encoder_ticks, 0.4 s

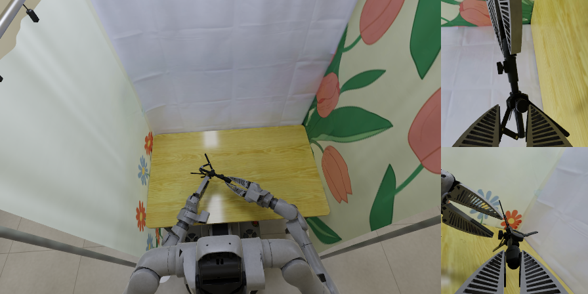R joints -110 -31 10 -127 3 15 40, 393 -62 163, 58 80 -15, 75 -47 46, 22. L joints 120 34 12 -137 80 4 7, 401 54 162, 88 -47 -5, -2 6 -100, 40. Camera -86 -16 1313, 51 -1 -86, -6 -100 -2
791,1696,2165,597,2087,2224,2508,22,3415,2438,2183,485,2959,2098,2128,40

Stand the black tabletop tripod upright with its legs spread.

826,1700,2186,653,1754,2495,2369,0,3406,2416,2214,503,2891,2071,2149,42
